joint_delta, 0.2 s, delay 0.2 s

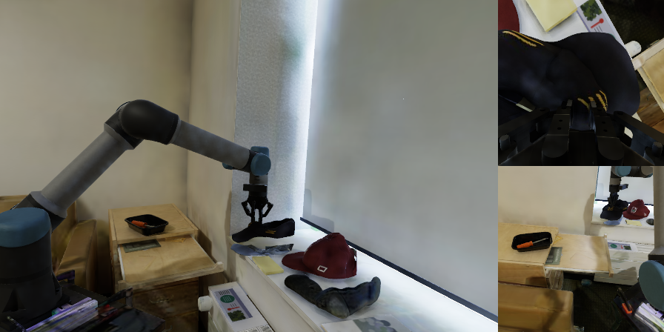R joints -213 -46 67 -107 -94 132, 690 -304 143, -10 -2 -99, -26 97 0, 16. Camera -387 -807 521, 89 45 -13, 45 -89 2

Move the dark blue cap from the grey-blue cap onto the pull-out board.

R500498498500500500485
